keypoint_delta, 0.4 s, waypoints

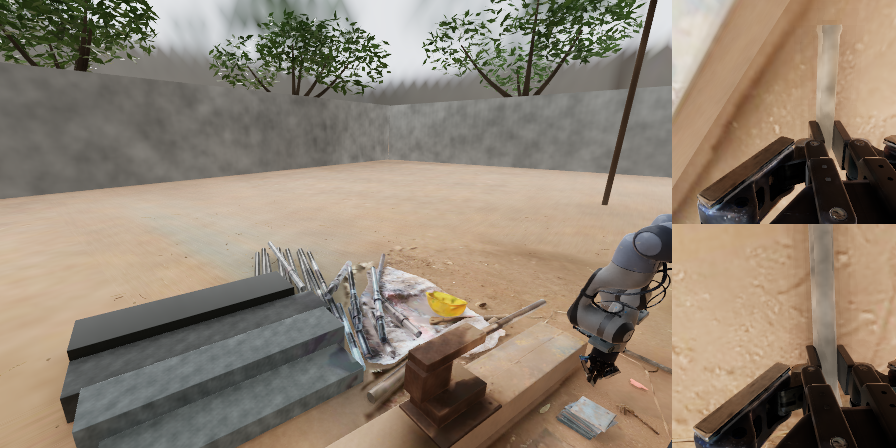R 1336 964 1245, 19 94 -29, -83 0 -55, 18. L 1028 949 1037, -13 99 3, 92 13 -37, 14. Camera 981, 0 28 96, 100 0 0

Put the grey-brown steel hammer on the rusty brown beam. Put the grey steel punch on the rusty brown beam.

R500500500485500490514500510 L512435488478494470504494429
